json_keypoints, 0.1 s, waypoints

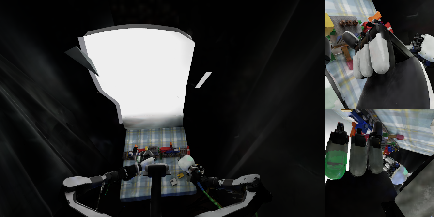R 340 -169 66, -13 50 -86, -92 -38 -8, 90, tips 47 137 67, 57 19 76, 27 85 -6, 44 78 -15, 57 75 -29. L 456 85 114, 65 3 -76, 5 -100 0, 21, tips 38 -96 71, 42 -52 77, 19 -77 4, 34 -75 -9, 48 -74 -22. Camera -47 -45 1183, 64 0 -77, -3 -100 -3
{"right": {"points": [355.9, -228.5, 168.6, 390.7, -147.9, 69.9, 288.9, -189.7, 61.5], "thumb": [47.4, 137.3, 67.1], "index": [57.2, 19.4, 76.0], "middle": [27.3, 84.9, -5.9], "ring": [44.1, 78.3, -15.1], "little": [57.3, 75.4, -29.1]}, "left": {"points": [378.4, 81.8, 205.2, 457.2, 64.9, 113.9, 455.2, 105.9, 113.8], "thumb": [38.0, -95.9, 71.2], "index": [41.6, -52.2, 76.6], "middle": [19.3, -76.6, 3.8], "ring": [34.3, -75.4, -8.6], "little": [48.1, -74.3, -22.3]}}

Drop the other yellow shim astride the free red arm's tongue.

{"right": {"points": [351.3, -233.4, 153.4, 387.7, -152.0, 54.8, 281.6, -195.3, 46.7], "thumb": [47.8, 135.8, 67.3], "index": [57.5, 21.2, 75.9], "middle": [27.3, 84.9, -6.0]}, "left": {"points": [378.6, 81.6, 205.3, 458.0, 63.1, 114.2, 455.7, 109.1, 114.5], "thumb": [38.1, -95.4, 71.0], "index": [41.6, -53.3, 76.1]}}
